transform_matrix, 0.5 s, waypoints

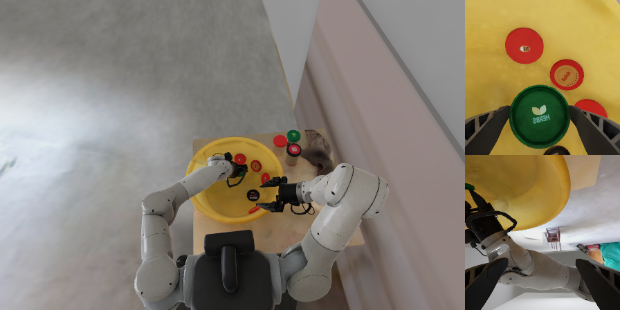R 322 -138 321, 26 83 -50, -94 33 6, 82. L 561 -79 94, 37 -45 -81, -13 -89 43, 66. Camera -124 -9 1301, 55 -3 -84, -9 -100 -3
right matrix: -0.217 -0.942 0.257 0.322 -0.458 0.331 0.825 -0.138 -0.862 0.062 -0.503 0.321; gripper: 0.082
left matrix: 0.918 -0.133 0.374 0.561 0.052 -0.893 -0.446 -0.079 0.393 0.429 -0.813 0.094; gripper: 0.066

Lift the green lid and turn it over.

right matrix: -0.214 -0.943 0.254 0.323 -0.455 0.326 0.829 -0.138 -0.865 0.062 -0.499 0.321
left matrix: 0.999 -0.002 0.049 0.470 0.045 -0.389 -0.920 -0.118 0.021 0.921 -0.388 0.223; gripper: 0.055
